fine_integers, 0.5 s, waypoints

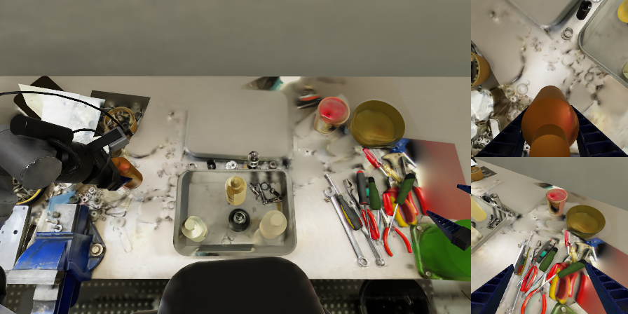R 247 -510 235, 70 42 -58, 51 -86 -1, 103. L 402 254 150, 21 -31 -93, -83 -56 0, 56. Camera 145 -24 866, 36 -3 -93, -8 -100 0
24675,-51038,23534,-24977,-6709,-12931,10340,40180,25450,14971,25775,-13641,5010,5616

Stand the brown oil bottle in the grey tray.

24674,-51038,23534,-24978,-6709,-12931,10340,40319,25387,16583,25819,-13628,5112,1544
